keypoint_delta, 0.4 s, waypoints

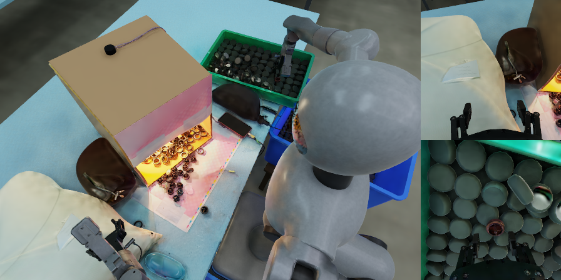R 364 935 958, 1 100 0, -99 1 11, 46. L -295 721 125, -62 57 54, 65 0 76, 70. Camera 1022, 0 86 51, 100 0 0

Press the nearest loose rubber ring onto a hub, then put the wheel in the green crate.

R499452500500501501491498502
